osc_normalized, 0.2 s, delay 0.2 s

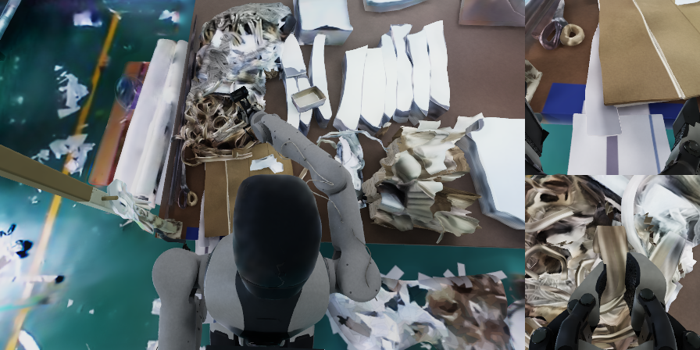R 676 131 189, 70 51 -50, 59 -81 0, 17. L 99 264 71, 99 0 -17, 0 -100 1, 121. Camera 22 9 1166, 33 2 -94, 3 -100 -1

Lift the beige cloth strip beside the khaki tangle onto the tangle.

[-0.003, 0.051, -0.041, 0.000, 0.000, 0.000, 1.00, 0.000, 0.000, 0.000, 0.000, 0.000, 0.000, -1.00]
